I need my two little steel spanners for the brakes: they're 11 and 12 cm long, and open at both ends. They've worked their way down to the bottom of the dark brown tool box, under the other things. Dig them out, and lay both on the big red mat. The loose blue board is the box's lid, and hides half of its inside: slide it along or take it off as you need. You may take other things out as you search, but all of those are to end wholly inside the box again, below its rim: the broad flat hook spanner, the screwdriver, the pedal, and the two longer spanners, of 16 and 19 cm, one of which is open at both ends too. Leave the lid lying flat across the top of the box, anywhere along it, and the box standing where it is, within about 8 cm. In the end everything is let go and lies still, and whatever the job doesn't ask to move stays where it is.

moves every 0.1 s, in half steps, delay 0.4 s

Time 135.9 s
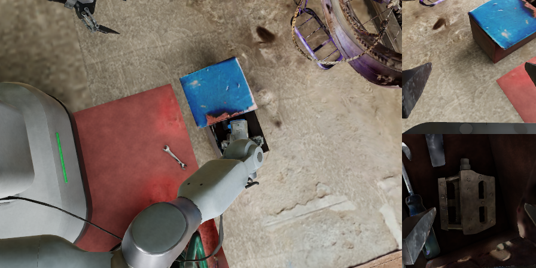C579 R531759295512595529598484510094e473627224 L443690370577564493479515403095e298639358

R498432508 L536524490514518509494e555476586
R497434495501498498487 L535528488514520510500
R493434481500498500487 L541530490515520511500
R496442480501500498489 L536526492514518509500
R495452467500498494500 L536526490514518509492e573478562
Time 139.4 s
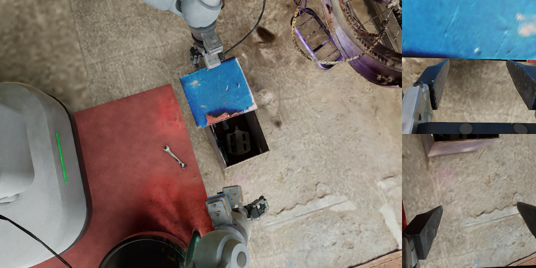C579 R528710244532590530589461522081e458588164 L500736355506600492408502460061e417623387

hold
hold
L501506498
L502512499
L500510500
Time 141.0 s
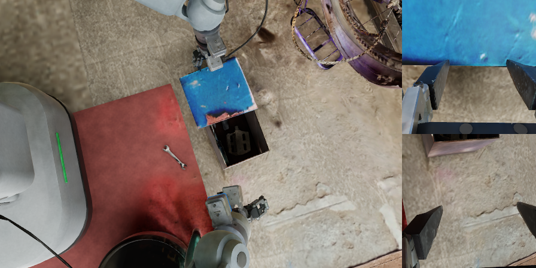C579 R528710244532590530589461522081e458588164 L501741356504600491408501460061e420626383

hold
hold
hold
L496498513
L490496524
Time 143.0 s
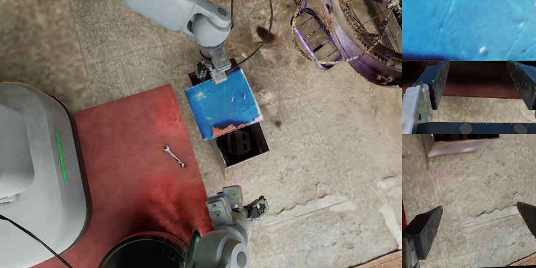C579 R528710244532590530589461522081e458588164 L506744344504600493408501460061e426628375

L517498451
L514498460
L512498466
L509498469
L508496473
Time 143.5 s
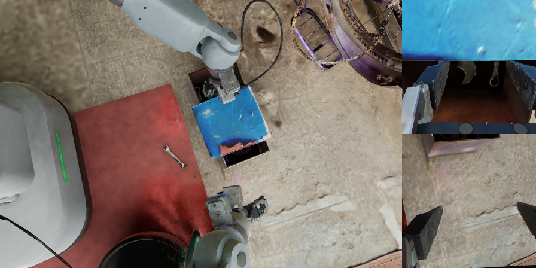C579 R528710244532590530589461522081e458588164 L511744329504600492408501461061e432630366

L507498477
L506498479
L505498478
L505498478
L505498476
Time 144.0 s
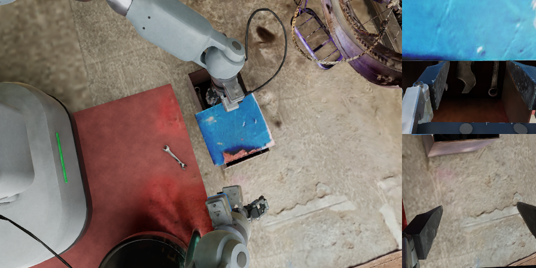C579 R528710244532590530589461522081e458588164 L513744324504600492408501460061e434630361

L503498482
L502498488
L501498490
L501498490
L501498490
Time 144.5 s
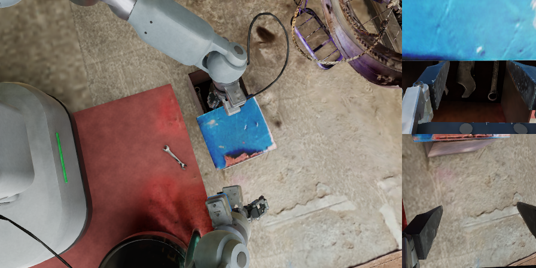C579 R528710244532590530589461522081e458588164 L514744322504600492408501460061e435630359

L500498492
L500498494
hold
hold
hold
hold
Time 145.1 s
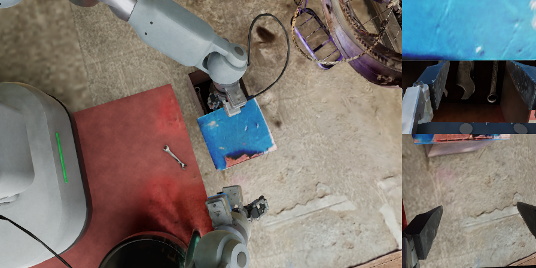C579 R528710244532590530589461522081e458588164 L514744321504600492408501460061e435631360

L499514523494504494500
L499528546488508486500
L493544569485506481500
L493550569486508479500
L492536546490506486500
L492546533497500497492
L501556525501498498492
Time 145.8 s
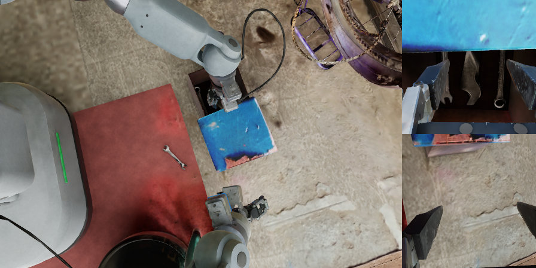C579 R528710244532590530589461522081e458588164 L515748326513598483407506465061e431633364

L498564529502498501494
L494554525
L497544524
L496536520
L496530520
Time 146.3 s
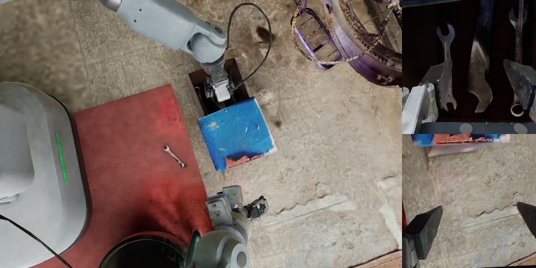C579 R528710244532590530589461522081e458588164 L514760331519595476406510467054e425639367

L499524518
L499522516
L497520516
L497518518
L497516518
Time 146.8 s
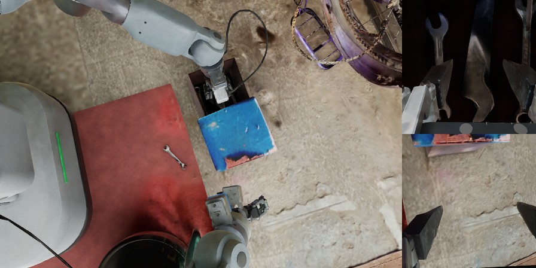C579 R528710244532590530589461522081e458588164 L514767332518595476406510467054e426643360

L497516516
L497512516
L497508516
L499504516
L498504512
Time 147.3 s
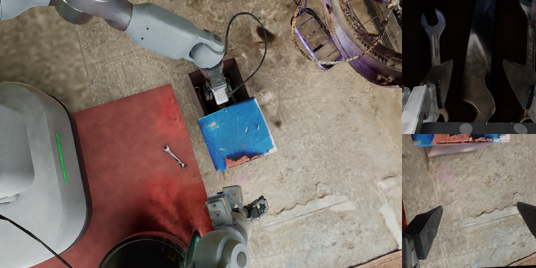C579 R528710244532590530589461522081e458588164 L514771332518595476406510467054e427645357

L498504512
L498504514
L499502510
L498500506
L499500504
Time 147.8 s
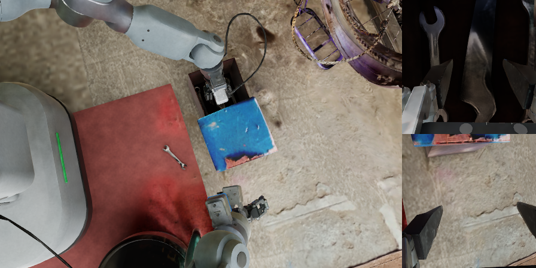C579 R528710244532590530589461522081e458588164 L514771333518596477406510467054e427645356

hold
hold
hold
L501506504
L501510504
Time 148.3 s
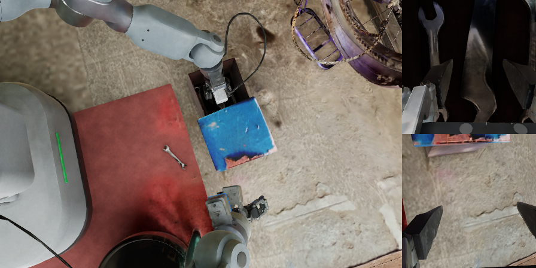C579 R528710244532590530589461522081e458588164 L514771334518596477406510467054e427645355

L499512504502502501500
L498512501
L498512501
L498512501
L498512499
L499510498
L499508498
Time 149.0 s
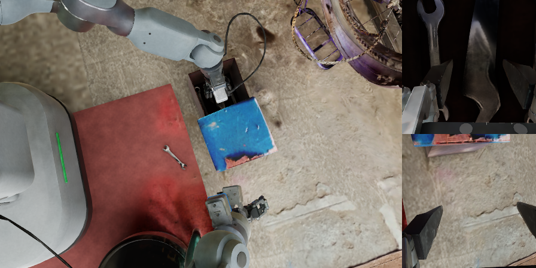C579 R528710244532590530589461522081e458588164 L514774336518596478406511467054e428646352

L499508498
L499508498
L499510498
L498510499
L498508499e503506476
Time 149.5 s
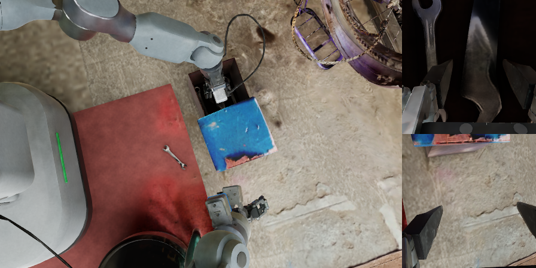C579 R528710244532590530589461522081e458588164 L514776336518596478406511467054e429647347

L500500500
hold
L498498499
hold
L501500498500502500460e502500494
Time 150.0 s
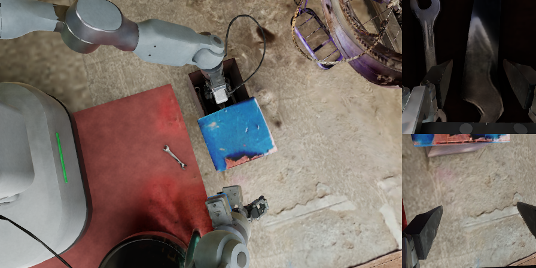C579 R528710244532590530589461522081e458588164 L514777336518596478406510468055e431648341

L502500494500502500460e505500483
L503500497500500500460
L501500498498500499460
L499500498500500500460
L499500498500500500460
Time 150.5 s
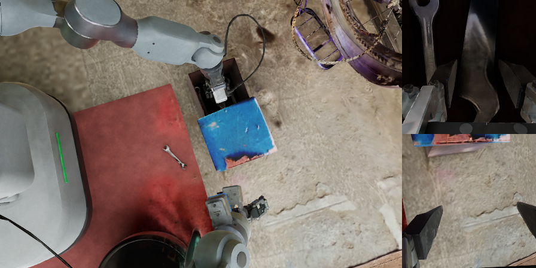C579 R528710244532590530589461522081e458588164 L514777336518596479406510468041e430648343

hold
hold
hold
hold
hold
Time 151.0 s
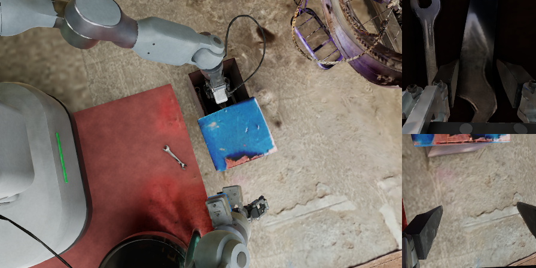C579 R528710244532590530589461522081e458588164 L514777336518596479406510468041e430647345

L505480504501498498490
L512460510501496496490
L531464509502494488490
L544480495503492484490
L533496495502490488490
L524500505503490490490
L515498505502494494490
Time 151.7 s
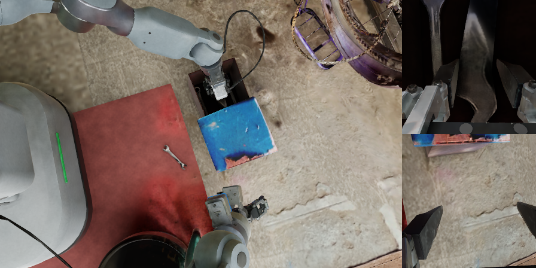C579 R528710244532590530589461522081e458588164 L516772340522596482407514465041e428646353

L511504499
L510508503499498498490
L509510505501496496490e501508484
L506510506
L508510500501498496490
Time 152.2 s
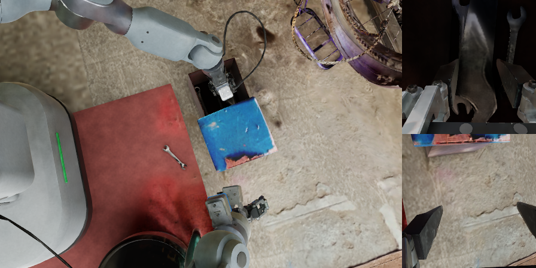C579 R528710244532590530589461522081e458588164 L522772340529594485411521461041e427646354

L510508501
L505506504501498498490
L503502505500498500514
L503500503500498500506
hold
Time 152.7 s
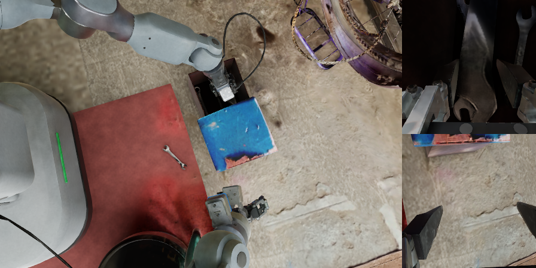C579 R528710244532590530589461522081e458588164 L523775340532594486412524459041e428648349

hold
hold
hold
hold
hold
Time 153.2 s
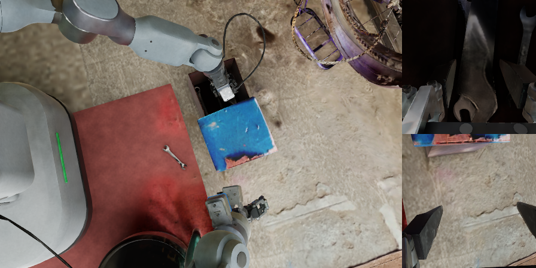C579 R528710244532590530589461522081e458588164 L523776340532594486412524458047e428648349

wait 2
L484482497499502504500
L469462493498504508500
L469472484495506509477
L478490468493508508477
L481504473494506506483
L485506489498504506495
L485506493498504506500
L486504491498504506500
